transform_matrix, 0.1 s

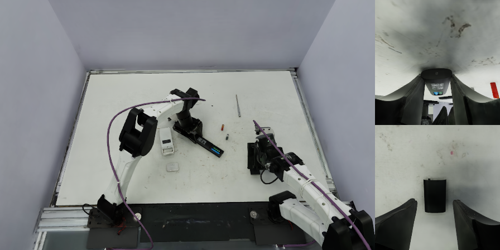R 198 -260 52, 55 -1 -83, -1 -100 0, 52. L 339 -17 13, -14 -20 -97, 78 -62 2, 40. Camera -170 19 950, 52 0 -85, -2 -100 -2
right matrix: 0.834 -0.011 0.552 0.198 -0.010 -1.000 -0.005 -0.260 0.552 -0.001 -0.834 0.052; gripper: 0.052
left matrix: 0.608 0.782 -0.137 0.339 0.756 -0.623 -0.202 -0.017 -0.243 0.019 -0.970 0.013; gripper: 0.040

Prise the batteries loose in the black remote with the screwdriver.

right matrix: 0.757 0.005 0.654 0.252 0.001 -1.000 0.006 -0.254 0.654 -0.004 -0.757 0.095; gripper: 0.053
left matrix: 0.588 0.798 -0.131 0.337 0.780 -0.602 -0.168 -0.014 -0.213 -0.004 -0.977 0.012; gripper: 0.025
